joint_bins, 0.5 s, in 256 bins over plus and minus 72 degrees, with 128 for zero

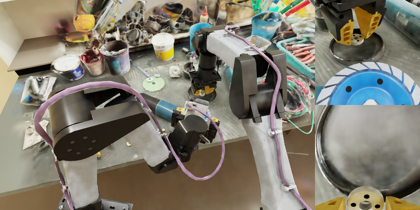R joints 20 145 133 -76 0 2, 468 -59 55, 4 1 -100, 32 -95 0, 27. L joints -54 108 32 55 -37 -12, 321 -42 86, 93 -24 -28, -26 -97 -2, 92. Camera -74 -5 588, 64 16 -75, 16 -98 -7

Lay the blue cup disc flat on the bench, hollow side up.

128 128 128 128 128 128 0 128 128 128 127 128 128 254
